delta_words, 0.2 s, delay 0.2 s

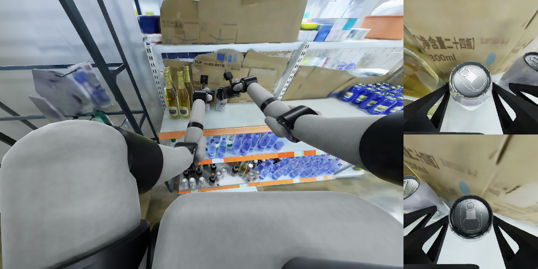R 141 350 708, -34 58 74, 91 0 42, 86. L 20 350 701, 13 41 90, 99 0 -15, 79. Base. Camera 1266, 0 71 70, 100 0 0

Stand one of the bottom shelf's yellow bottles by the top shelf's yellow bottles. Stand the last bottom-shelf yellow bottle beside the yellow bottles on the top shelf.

R right 10 up 11 near 34 tipaway 1 tipleft 1 open 1 L left 5 up 12 near 38 tipaway 1 cw 3 open 1 B500500500
